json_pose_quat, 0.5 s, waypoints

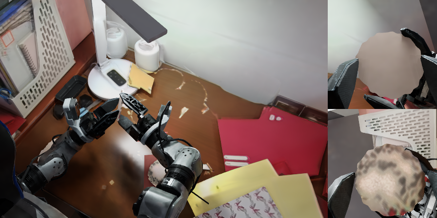R 349 54 165, 28 95 16, -13 21 -97, 81. L 343 65 162, 71 -51 48, -70 -54 46, 67. Camera 19 -239 759, 51 27 -82, 47 -88 0
{"right": {"position": [0.349, 0.054, 0.165], "rotation": [0.762, -0.629, 0.151, -0.036], "gripper": 0.081}, "left": {"position": [0.343, 0.065, 0.162], "rotation": [0.477, 0.507, -0.019, 0.717], "gripper": 0.067}}

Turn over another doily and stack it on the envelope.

{"right": {"rotation": [0.767, -0.623, 0.151, -0.034], "gripper": 0.054}, "left": {"rotation": [0.476, 0.507, -0.020, 0.718], "gripper": 0.057}}
